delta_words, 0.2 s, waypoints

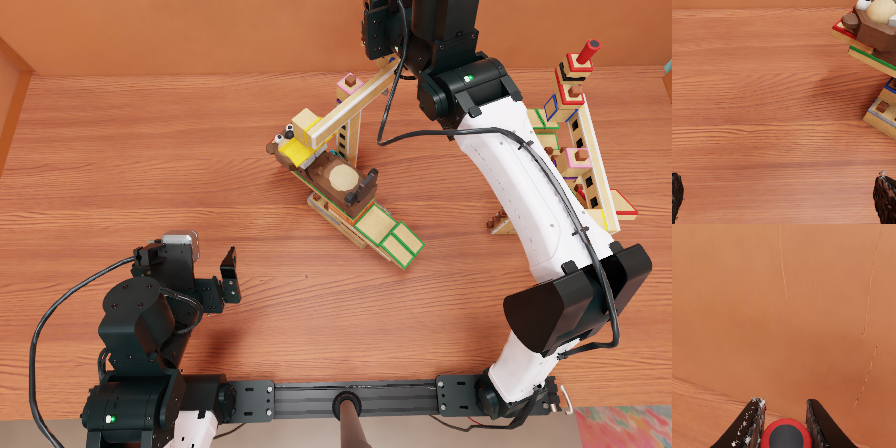R 58 420 500, -36 27 89, 93 -1 38, 17. L -210 581 160, 3 52 85, 100 -1 -2, 96. Camera 796, 0 94 34, 100 0 0

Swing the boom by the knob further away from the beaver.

R right 18 near 5 tipnear 1 cw 1 close 3 L right 0 open 1
